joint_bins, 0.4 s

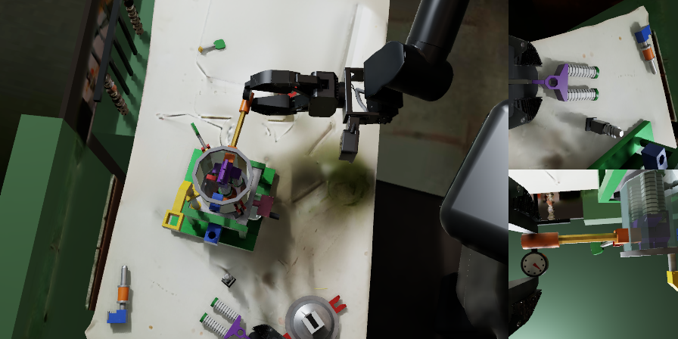R joints 118 -111 -61 -136 0 54 -60, 423 -216 188, 97 24 -2, 4 -5 100, 52. L joints 38 46 -6 -136 40 34 19, 303 209 18, 67 -22 -71, -32 -95 -1, 5. Camera 304 198 1105, 8 -29 -96, -97 -26 0

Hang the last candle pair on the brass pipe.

128 128 128 128 128 128 128 118 138 136 150 104 145 145 138 0
